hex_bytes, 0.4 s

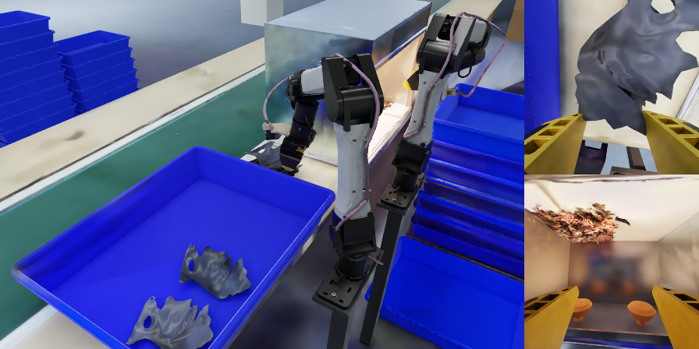R 472 456 1205, -68 55 48, -56 4 -83, 94. L 85 598 946, -16 98 7, 36 -1 93, 69. Camera 686, 0 56 83, 100 1 0

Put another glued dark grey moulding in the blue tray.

8008008008008008000007F97F880C8008008005AF
